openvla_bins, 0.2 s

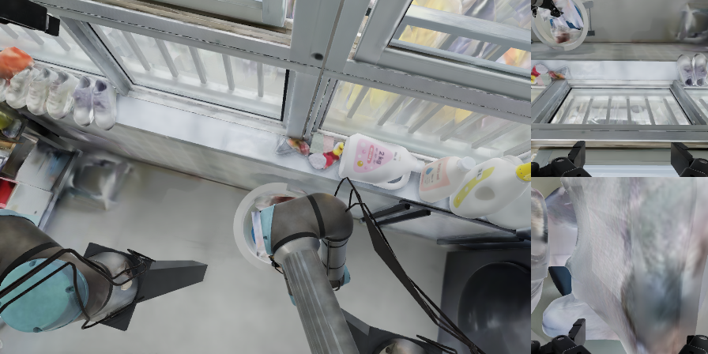R 19 296 1283, -26 2 97, 8 100 0, 88. L -328 -215 405, 12 -18 98, -96 -26 8, 88. Camera 1097, 0 -27 -96

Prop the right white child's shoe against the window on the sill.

127 128 129 128 128 128 255 128 128 128 128 128 128 255
